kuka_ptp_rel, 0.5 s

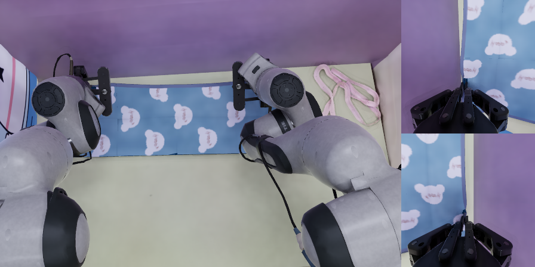R joints 24 33 -12 -122 -8 178 -66, 659 -167 70, 43 0 -91, 90 -1 43, 8. L joints -3 32 2 -123 -18 180 107, 668 320 71, 42 0 -91, -91 2 -42, 9. Camera 201 30 1223, 26 -2 -96, -6 -100 0

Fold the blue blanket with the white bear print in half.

R: PTP_REL {A1 -0.80, A2 2.52, A3 0.62, A4 1.73, A5 0.01, A6 0.90, A7 0.09}
R: GRIP(0.0)
L: PTP_REL {A1 0.69, A2 2.61, A3 -0.88, A4 1.42, A5 0.15, A6 1.86, A7 0.10}
L: GRIP(0.1)
